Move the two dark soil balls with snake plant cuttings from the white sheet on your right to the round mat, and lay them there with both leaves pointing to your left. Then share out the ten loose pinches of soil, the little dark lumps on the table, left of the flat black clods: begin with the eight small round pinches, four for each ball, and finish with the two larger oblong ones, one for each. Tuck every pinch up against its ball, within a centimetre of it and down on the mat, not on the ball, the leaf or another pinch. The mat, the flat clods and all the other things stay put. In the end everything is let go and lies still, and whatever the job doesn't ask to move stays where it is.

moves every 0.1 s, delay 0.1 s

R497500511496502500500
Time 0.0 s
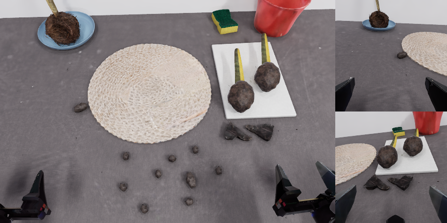C558 R562623296483522596598514514092 L423622294501525597600496500091

R494500522492504499500
R492492539489509498500
R490487551487512498500
R487488561484514499500
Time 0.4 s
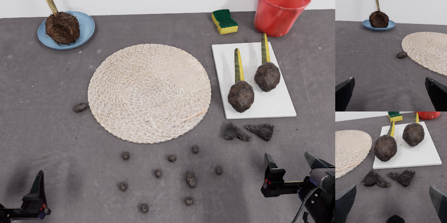C558 R557625308491542590599512504092 L423622294501525597600496500091

R485493565481515499500
R484499564478515498500
R485503561475515497500
R489509552476513497500
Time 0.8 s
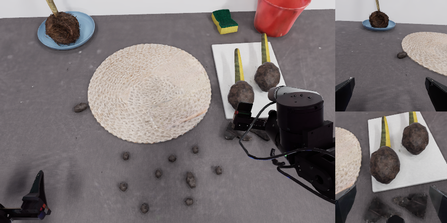C558 R549622334507565576598508484092 L423622294501525597600496500091

R492514544478512497500
R498522525484508497500
R503524512490506497500
R504516504495503498500
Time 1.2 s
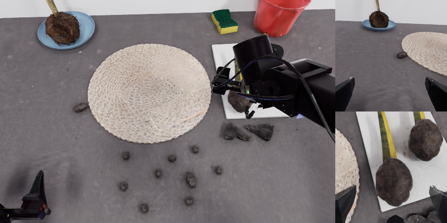C558 R546626346515577561597501475092 L423622294501525597600496500091

R503506502
R502502501
R502502501
R502501501
R502502501
R501501501
hold
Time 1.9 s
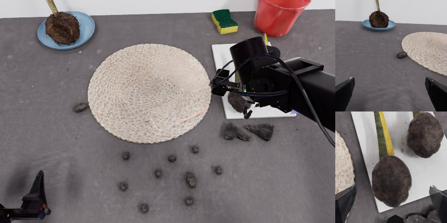C558 R547629346517579559596499473092 L423622294501525597600496500091

hold
hold
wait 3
R501509505
R501517510
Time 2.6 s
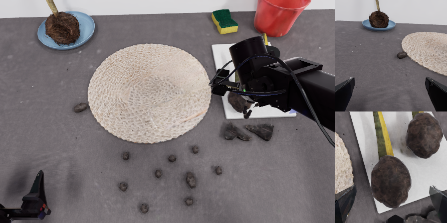C558 R547630347518579559596499472092 L423622294501525597600496500091

R503527513
R503531513
R501525510
R500521508
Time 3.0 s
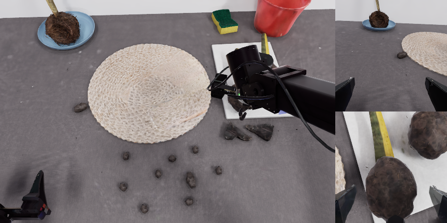C558 R548641351519579558596498471092 L423622294501525597600496500091

R500518508
R501515505
R499507502500498501460
R498502501501498501460
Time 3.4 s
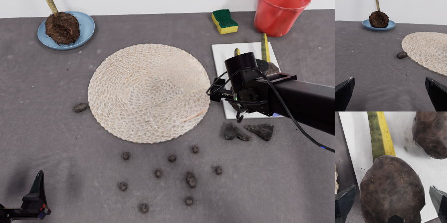C558 R549645353519579559596499471078 L423622294501525597600496500091

R499502500500498501474
R499502500500498501484
R499502499500499501485
R498502499500499501486
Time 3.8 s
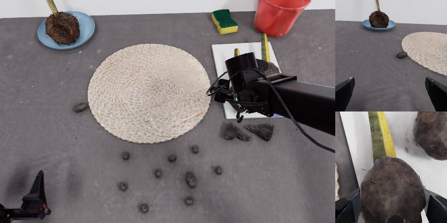C558 R549645353518578559596499472067 L423622294501525597600496500091

R499502500499499501486
R499496500
R499491499
R499482499
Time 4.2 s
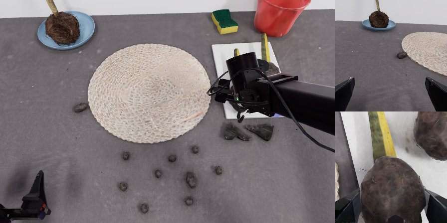C558 R549645353517579559596500473067 L423622294501525597600496500091

R499473500
R500475503503501499490
R500480507505501499490
R500488506504501499490
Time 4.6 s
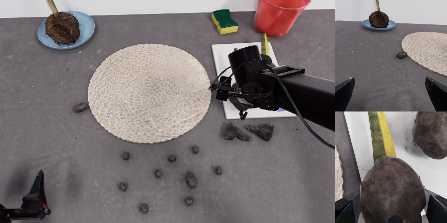C558 R548641351516581556596499474067 L423622294501525597600496500091

R501489506504501499490
R501488506505501499490
R501488506505501499490
R501489506504502499490
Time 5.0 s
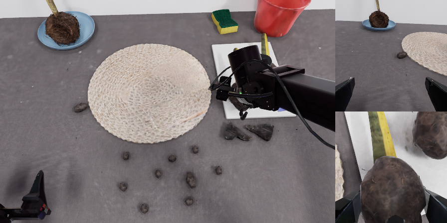C558 R548641352516581557597499474067 L423622294501525597600496500091

R501493504503501499490
R501496502
hold
hold
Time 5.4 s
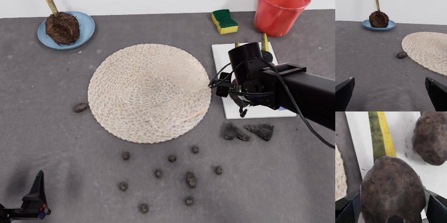C558 R548639353517579559596499473067 L423622294501525597600496500091

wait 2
R491498499500494500490
R481495499500487500490
R471493499499481500490
R467494499499478501490
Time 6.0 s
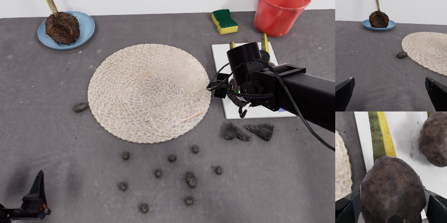C558 R545637353513579560598498482067 L423622294501525597600496500091

R466496499499477501490
R466495500500477501490
R465496500501477501490
R464496500501477502490
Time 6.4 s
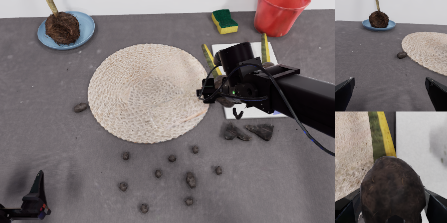C558 R532636351495580560599498512067 L423622294501525597600496500091

R464496500500477502490
R464498500500476502490
R464500498499476502490
R464501497499476502490
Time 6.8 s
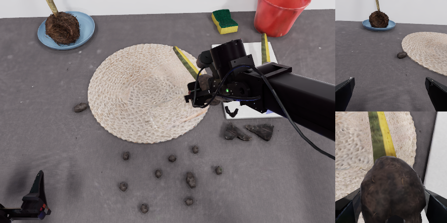C558 R521635350478579557593498538067 L423622294501525597600496500091

R464501497499476502490
R463501496499476502490
R463501495499476502490
R463501494498476502490
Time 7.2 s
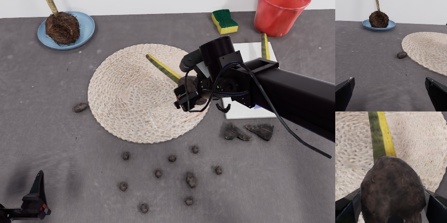C558 R510635349465579550580497561067 L423622294501525597600496500091

R463500494498476502490
R463500494498475502490
R463501493498475503490
R464502491498475503490
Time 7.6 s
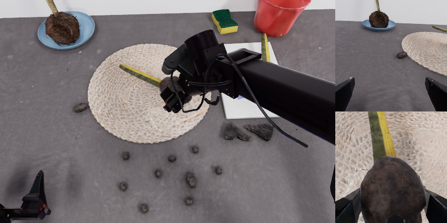C558 R500635349455580540563497577067 L423622294501525597600496500091

R464505490497475503490
R465506490497475503490
R475505490497483503490
R480508490496484503490
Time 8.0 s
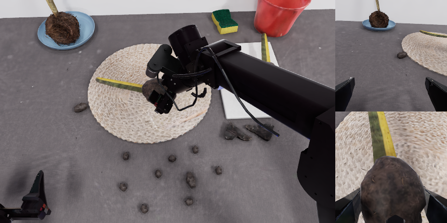C558 R490637348446580526540496592067 L423622294501525597600496500091

R481510492496484504490
R481512491496484504490
R486509489496488504490
R489507490496491504490
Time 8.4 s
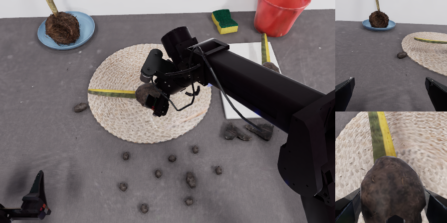C558 R486641347444581518527497596067 L423622294501525597600496500091

R490506492497494505490
R492507492496495505490
R492508492496495505490
R492508492496494505490
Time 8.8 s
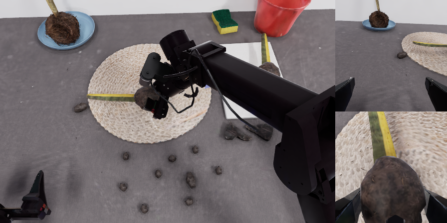C558 R485643347444581517524496597067 L423622294501525597600496500091

R492509492496495505490
R493507492496495504490
R493504493496496505490
R493501493496496505490
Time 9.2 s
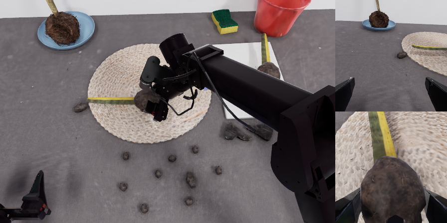C558 R485645347444581516523496597067 L423622294501525597600496500091

R493500493496497505490
R493500493496497505490
R493500493496497505490
R495500494497497504490
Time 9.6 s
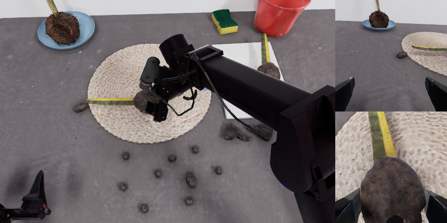C558 R484645346442580514521499598067 L423622294501525597600496500091

R497499496498498502490
R498500498
R499500498
hold
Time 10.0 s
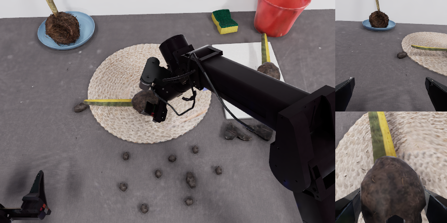C558 R484645346440579512520500598067 L423622294501525597600496500091

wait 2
R500503499
R500505500
R500504500500500500526
R500502501500500501526
R500502501500500500517
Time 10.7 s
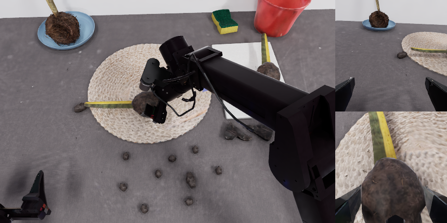C558 R482645345438578511519501598089 L423622294501525597600496500091

R504505500
R505506500500502497500
R505507499499502497500
R505506500499502497500
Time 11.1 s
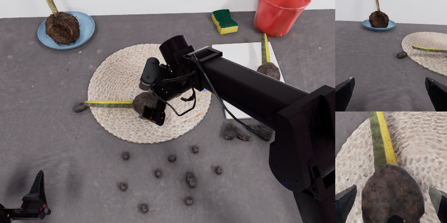C558 R482645345438578511519501598091 L423622294501525597600496500091

R506494499
R508485499
R515468499501505499500
R520458499501510499500
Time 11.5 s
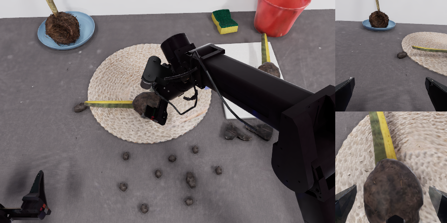C558 R486640345440579512521500598091 L423622294501525597600496500091

R531460502501519498500
R540469503500527497500
R548482508500531497500
R551489512501532498500
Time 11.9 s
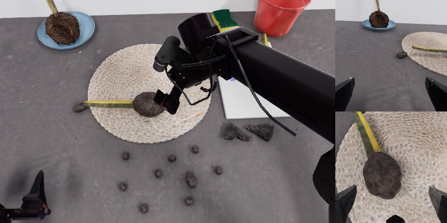C558 R499626346448580530547498588091 L423622294501525597600496500091

R554496515501533498500
R554498515502533497500
R554497514502532497500
R554497514503532498500
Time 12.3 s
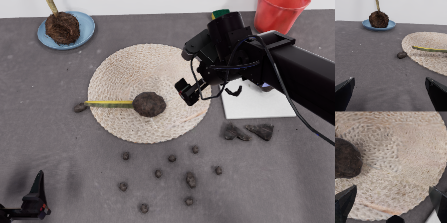C558 R519625351468582548578494562091 L423622294501525597600496500091

R556497514503532498500
R556497513502532498500
R556497512502532497500
R556497511502532497500
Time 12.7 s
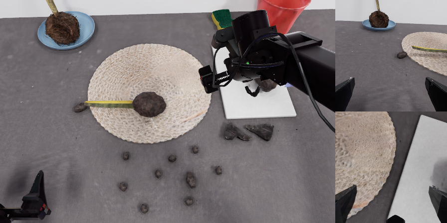C558 R539625357492581558596490527091 L423622294501525597600496500091

R556498510502532497500
R556498511502533497500
R555504511502532497500
R553507510501531497500
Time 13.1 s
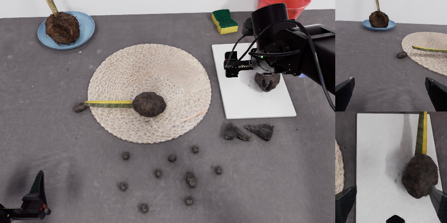C558 R559624362518579558598487488091 L423622294501525597600496500091

R537513508501522497500
R522517506501514498500
R508512504501506499500
R505504502501503499500
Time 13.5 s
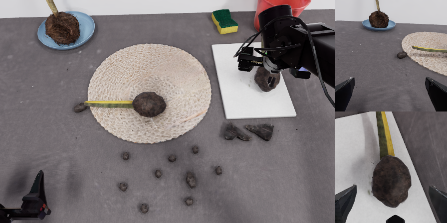C558 R568630365530579553594486469091 L423622294501525597600496500091

R504500501501502498500
R503500501
R503500501
R503500501
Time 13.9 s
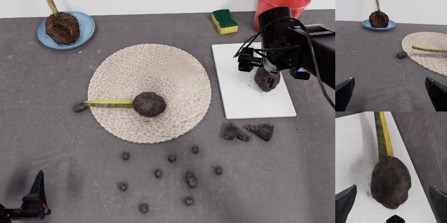C558 R568630365531579553594485468091 L423622294501525597600496500091

R502499501
hold
hold
hold
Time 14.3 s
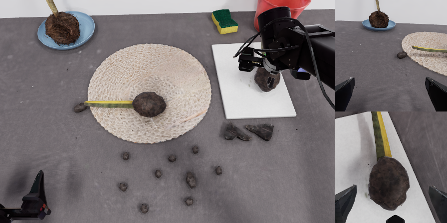C558 R569630366532578554593484467091 L423622294501525597600496500091

hold
R502514504
R505528509
R507536510
R507533509
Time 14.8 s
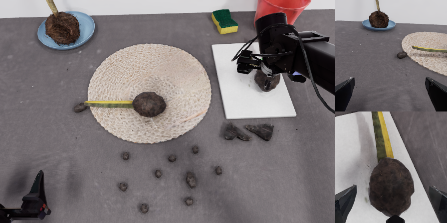C558 R570638368533578553593484466091 L423622294501525597600496500091

R504526509
R502519507
R501511503500498501461
R500504500500498501461
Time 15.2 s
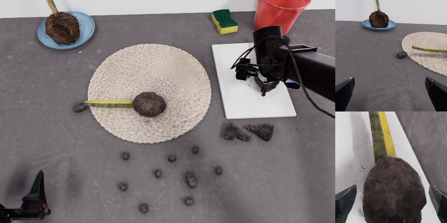C558 R572645371533578554593485466077 L423622294501525597600496500091

R499502500500498501475
R500502499499499501484
R499501499499499501486
R499501499499499501486
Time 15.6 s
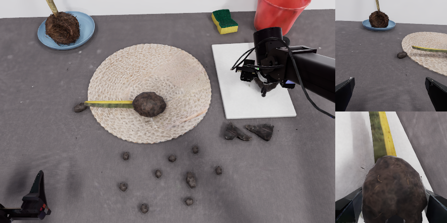C558 R572645371532578554593485466066 L423622294501525597600496500091

R499502499499499501486
R500496499
R500491499
R500482499
R499473499
R500475502
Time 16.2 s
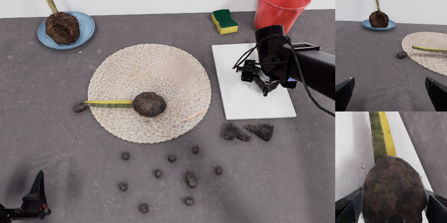C558 R571644369530581550594485469066 L423622294501525597600496500091

R501479506505501498490
R501486506505501498490
R502487505504501498490
R502487505504501498490
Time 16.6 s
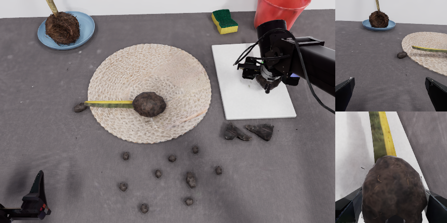C558 R571642369530581551594485469066 L423622294501525597600496500091

R502487506504501498490
R502489505504501498490
R502492504503501499490
R501495502
hold
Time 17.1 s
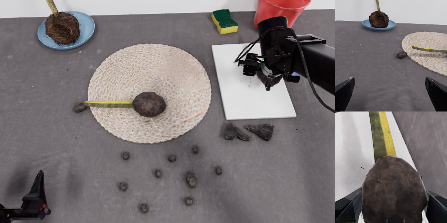C558 R571639370531579553593485468066 L423622294501525597600496500091

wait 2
R491497500500493500490
R481494499500486500490
R472494499500480501490
R467496499500477501490
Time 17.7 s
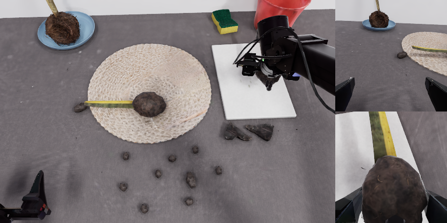C558 R568637370527578556596484476066 L423622294501525597600496500091

R467499498500476501490
R468499498500476501490
R467499499500476501490
R467499499500476502490
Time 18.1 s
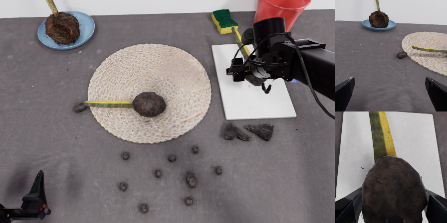C558 R556635368508579561598484507066 L423622294501525597600496500091

R466500498500476502490
R466501497500476502490
R465500497500476502490
R464500497500475502490
